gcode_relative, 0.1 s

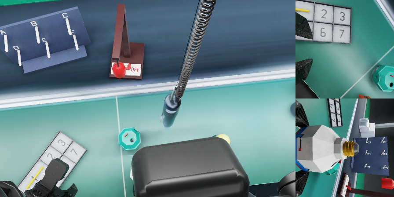R 156 60 64, 78 55 -28, 58 -82 0, 79. L 149 308 97, 30 -18 -94, -62 -79 -5, 43. Camera 69 50 1217, 29 -3 -96, -11 -99 0

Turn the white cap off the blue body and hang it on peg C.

T1 G91 G1 X0.6 Y11.5 Z0.3 A0.4 B0.1 C0.8 S66.5
T2 G91 G1 X0.6 Y-13.8 Z5.3 A1.1 B0.8 C-0.2 S62.6
